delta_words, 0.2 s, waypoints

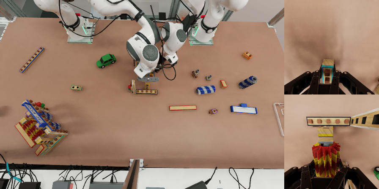R 40 822 441, 0 97 24, -100 0 3, 69. L 101 917 549, -32 95 2, -3 1 -100, 32. Camera 935, 0 95 32, 100 0 0

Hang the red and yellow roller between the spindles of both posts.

R down 7 near 1 tipaway 0 open 19 L tipaway 0 open 18
